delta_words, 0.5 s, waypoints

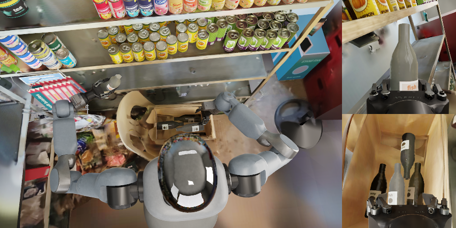R 143 1336 407, -40 91 -4, -16 -3 99, 75. L -328 1092 540, 76 25 60, 50 36 -79, 57. Camera 951, -2 95 31, 100 2 0

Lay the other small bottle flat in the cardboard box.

R right 13 up 27 away 2 cw 1 tipleft 2 open 2 L right 24 up 17 near 6 cw 2 tipleft 2 close 41
